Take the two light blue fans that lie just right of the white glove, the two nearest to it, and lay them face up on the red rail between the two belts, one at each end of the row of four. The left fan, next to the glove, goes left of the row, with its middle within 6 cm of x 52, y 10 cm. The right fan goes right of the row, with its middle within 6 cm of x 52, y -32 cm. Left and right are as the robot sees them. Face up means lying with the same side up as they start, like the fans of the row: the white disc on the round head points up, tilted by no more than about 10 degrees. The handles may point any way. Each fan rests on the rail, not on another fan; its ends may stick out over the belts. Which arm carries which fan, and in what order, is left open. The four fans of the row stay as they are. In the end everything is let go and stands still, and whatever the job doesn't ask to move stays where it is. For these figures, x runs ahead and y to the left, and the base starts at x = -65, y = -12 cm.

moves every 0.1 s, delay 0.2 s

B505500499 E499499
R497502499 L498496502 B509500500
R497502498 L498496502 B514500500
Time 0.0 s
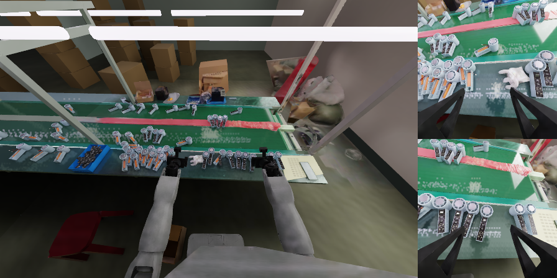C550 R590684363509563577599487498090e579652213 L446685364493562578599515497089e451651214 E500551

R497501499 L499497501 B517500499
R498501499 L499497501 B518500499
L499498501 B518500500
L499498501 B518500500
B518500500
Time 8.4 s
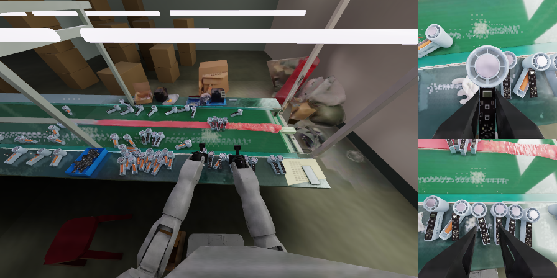C550 R546693365510575565599495491043e551651222 L485700372509583555599500483024e456649237 E500551

R473503505497502503500e495497513 L480495518501497500490e486495515
R481501504 L484495514
R483504506497502500500 L479494519502497500490
R486503504e502499510 L488495513e496497509
R474503505497501502500e499497514 L483495516501497499490
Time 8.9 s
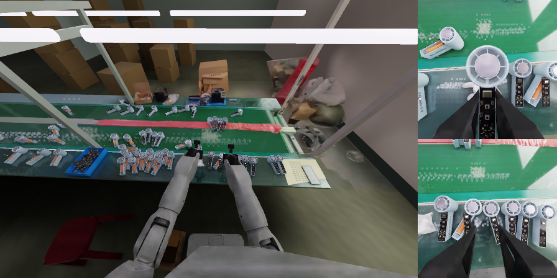C550 R540694370511579561599496488043e549647230 L476699382506583555599500489024e454646246 E500551

R481500505e505499511 L488496512e497497509
R486502507498503500500 L481495517502497500490
R487502505 L485496512
R476505505498501501500e497496515 L484496515501498500490
R463505505497501502500e495494518 L481496517501497500490
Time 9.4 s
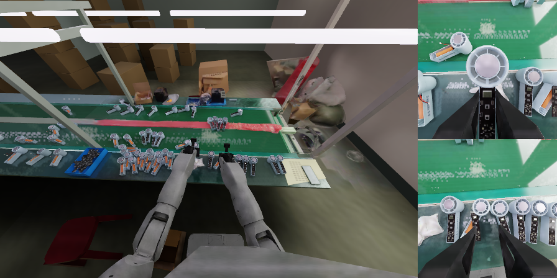C550 R532697372512582556599496485043e547646235 L470699387504583556600500493024e452644250 E500551

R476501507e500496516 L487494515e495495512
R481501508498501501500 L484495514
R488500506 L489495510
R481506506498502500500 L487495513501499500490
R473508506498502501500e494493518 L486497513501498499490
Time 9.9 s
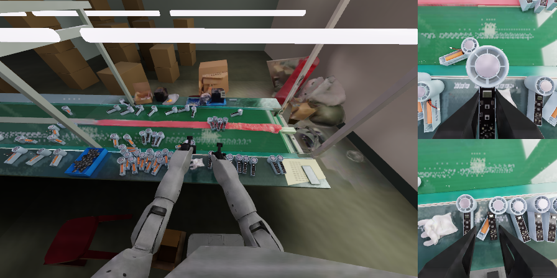C550 R519698374510584553599498484043e544644242 L463699393502583556600500496024e450642255 E500551

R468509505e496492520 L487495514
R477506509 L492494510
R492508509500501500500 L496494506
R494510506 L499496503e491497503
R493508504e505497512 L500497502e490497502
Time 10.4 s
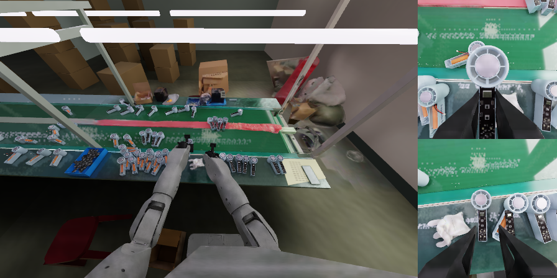C550 R507703376509585551598500483043e541641248 L458699396501583556600500497024e448640258 E500551

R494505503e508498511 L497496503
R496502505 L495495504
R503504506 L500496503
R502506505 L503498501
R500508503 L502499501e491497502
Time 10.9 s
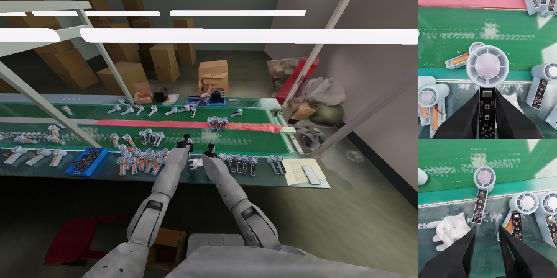C550 R504706377509586551598500482043e542639252 L458698397502583556600499498024e446640259 E500551

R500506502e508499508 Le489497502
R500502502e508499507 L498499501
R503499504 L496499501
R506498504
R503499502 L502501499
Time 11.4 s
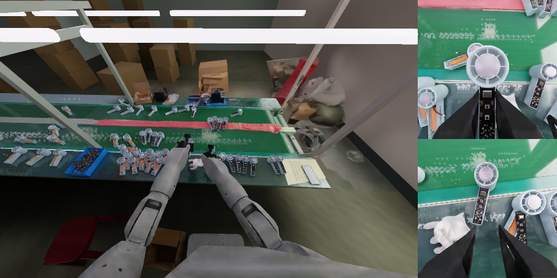C550 R503709378508586551599501483043e544639254 L458698397503582557600499497024e444639259 E500551

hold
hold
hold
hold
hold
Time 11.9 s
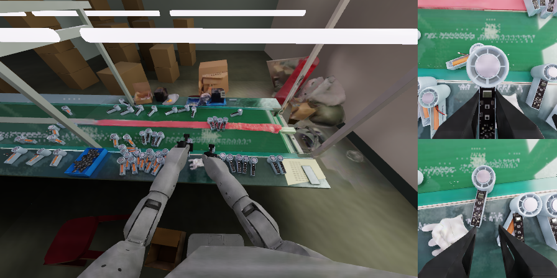C550 R504708378509586551598500482043e544639255 L458698397502582557600499497024e443639259 E500551

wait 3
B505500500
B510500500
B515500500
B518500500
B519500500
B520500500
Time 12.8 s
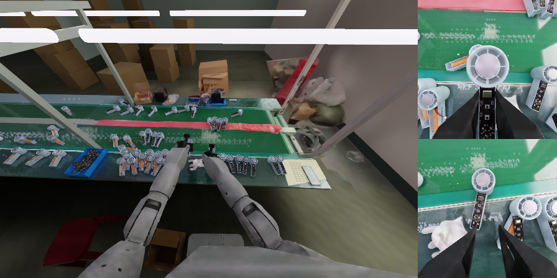C550 R505708380509586551598500482043e544639256 L458698398502582557600499497024e443639260 E500551

B519500500
B519500500
B519500500
B519500500
B519500500
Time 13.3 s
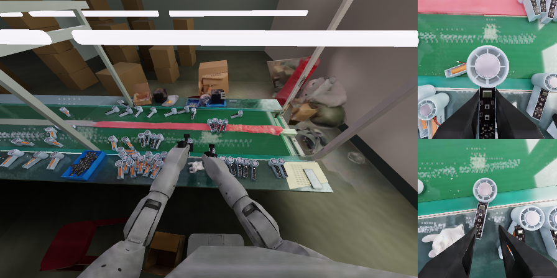C550 R507707377509586551598500482043e547637253 L460697395502582557600499498024e446637258 E500551

B519500500
B519500500
B519500500
B515500500
B510500500
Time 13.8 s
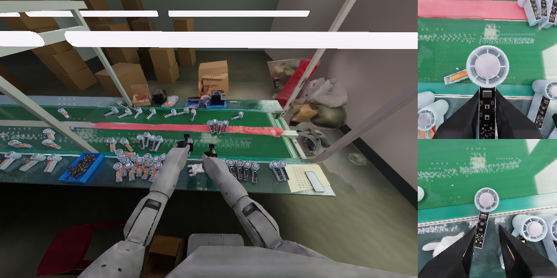C550 R504715377509586551599500483043e544646253 L457705395502582557600499498024e443646256 E500551

B505500500
hold
hold
hold
R497508503500501500513
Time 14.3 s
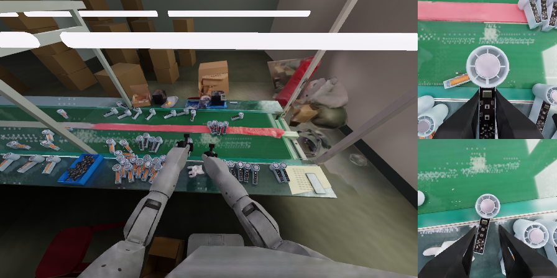C550 R504710378509585551598500482043e543640254 L458700396502582557600499497024e443641258 E500551

R494515506500502500513
R493520506499502500507
R491517506499502500500
R491512506
R494510504e500493513
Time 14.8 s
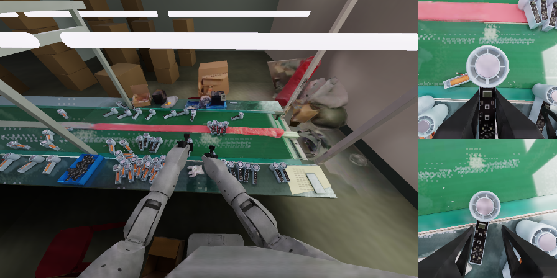C550 R505719379512586549598499478055e542638258 L458700396502582557600499497024e443641258 E500551

R497509502e504496510
R500507502
R506507503
R504505502
R500505502
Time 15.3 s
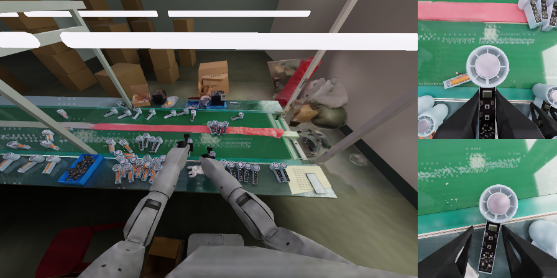C550 R502723379512586550598499478055e540635262 L458700396502582557600499497024e443641258 E500551

R499505502
R500505502e504497508
R499502501e505498506
R500499503
R503498504
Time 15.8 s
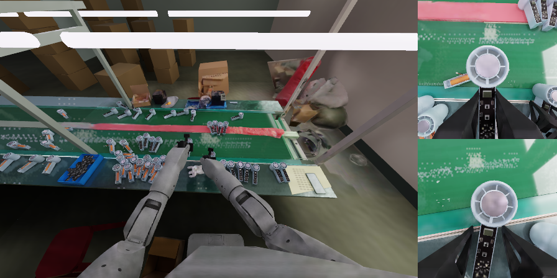C550 R501726379511586549598499479055e541634264 L458700396502582557600499497024e443641258 E500551

R501498503
R500498502
hold
hold
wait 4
R501500499500501500460
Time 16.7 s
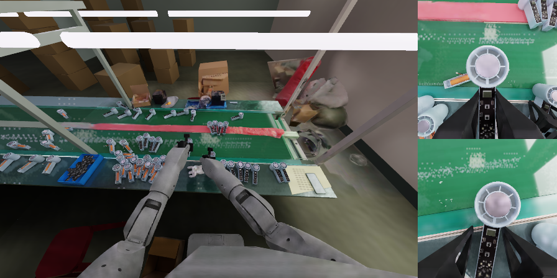C550 R502725380512586550598499479055e541634265 L458700396502582557600499497024e443641258 E500551

R502500499500501500460
R502501498500500500460
R499501499500499501477
R499500500501500501477
R499500500501500500477
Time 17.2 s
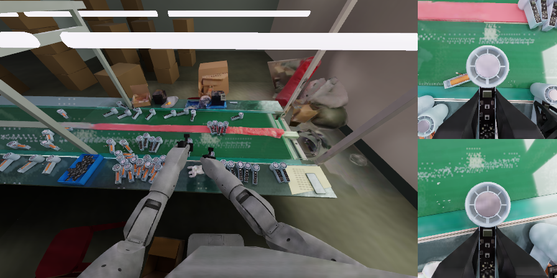C550 R503725380512586550598499478024e541634265 L458700396502582557600499497024e443641258 E500551

hold
hold
R500488499
R500475500
R499460500
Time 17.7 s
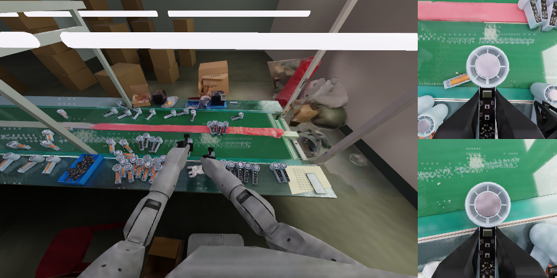C550 R503724380512586550598499478024e543635264 L458700396502582557600499497024e443641258 E500551

R500453500500499501490
R508448504501497501490e521510490
R517448506501497501490
R532469508501497499490
R540488509501498499490
